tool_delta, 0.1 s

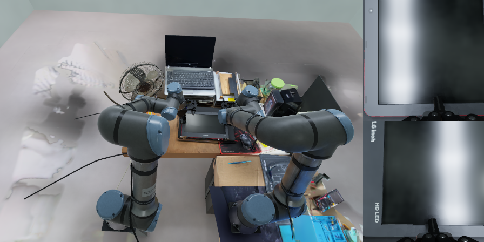R 311 1041 698, -20 98 1, 3 0 100, 0. L 47 1041 709, 21 98 -1, -3 0 -100, 0. Camera 1096, 2 82 57, 100 -3 0

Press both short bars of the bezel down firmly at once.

R499499502500500500500 L500500500500500500500
